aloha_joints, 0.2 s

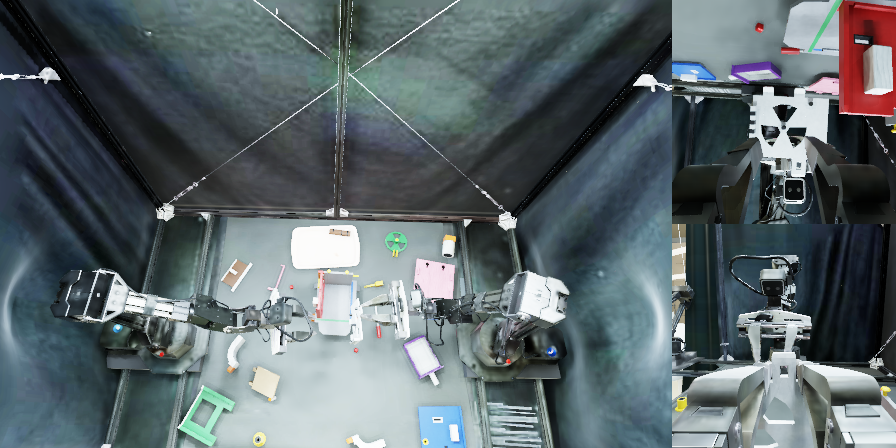R joints -22 4 65 -26 -81 10, 48 -75 215, -9 98 17, 100 9 -1, 20. L joints -1 -15 53 -18 -15 14, 14 59 182, 6 -91 -42, 100 8 -4, 33. Camera -212 12 1254, 44 -1 -90, 2 -100 2
[-0.009, -0.263, 0.920, -0.318, -0.261, 0.238, 0.51, -0.378, 0.063, 1.128, -0.458, -1.415, 0.174, 0.30]

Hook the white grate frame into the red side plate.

[-0.125, -0.085, 0.873, -0.390, -0.578, 0.279, 0.52, -0.379, 0.064, 1.128, -0.458, -1.416, 0.174, 0.01]
